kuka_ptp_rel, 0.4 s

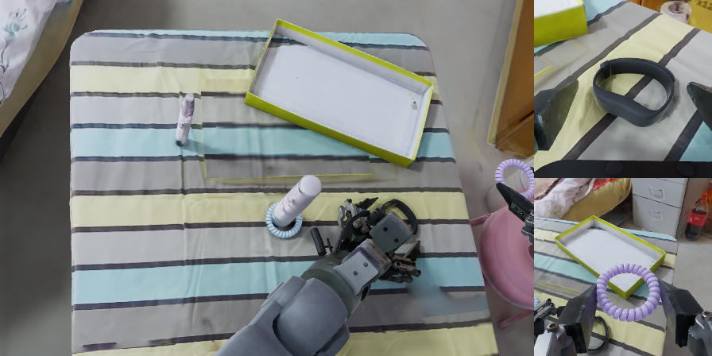R joints -112 38 37 120 40 -3 1, 369 -269 208, 80 33 -50, 38 -92 0, 53. L joints 61 -82 21 -74 -2 6 3, 375 -185 15, 54 -68 -50, -78 -63 1, 88. Camera 140 201 850, 34 -21 -92, -8 -98 19

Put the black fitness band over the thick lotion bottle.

R: GRIP(42.3)
L: PTP_REL {A1 -0.74, A2 -0.63, A3 0.59, A4 1.09, A5 -0.27, A6 0.17, A7 -0.57}
L: GRIP(55.2)
